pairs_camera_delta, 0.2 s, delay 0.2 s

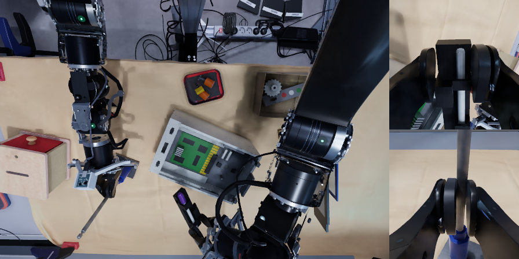R -218 162 493, 0 94 35, -100 -1 2, 8. L 8 240 483, -55 19 81, -66 50 -56, 29. Camera 553, -2 32 -95

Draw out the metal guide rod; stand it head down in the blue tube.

R: position x=+0 y=-5 z=+16 rotation rx=+0.6 ry=-0.4 rz=-0.4 grip=-8 | L: position x=+0 y=+0 z=+0 grip=-29
